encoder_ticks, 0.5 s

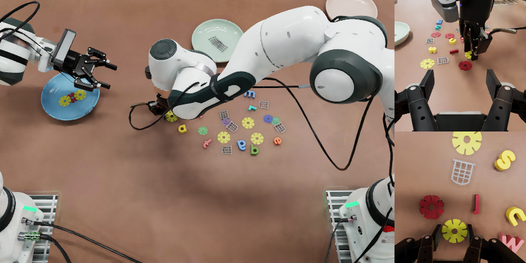R joints 42 49 21 -92 -23 137 62, 343 68 11, 0 0 -100, 20 -98 0, 46. L joints -2 27 -3 -131 -75 105 157, 421 253 124, -21 -92 -34, -98 22 0, 70. Camera -214 -5 1083, 42 -1 -91, -2 -100 0
2523,2605,2284,996,1784,3606,2749,46,2028,2356,2019,560,1197,3248,3830,70

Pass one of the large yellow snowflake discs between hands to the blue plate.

2522,2599,2285,988,1784,3609,2751,0,2028,2356,2019,560,1197,3248,3830,70
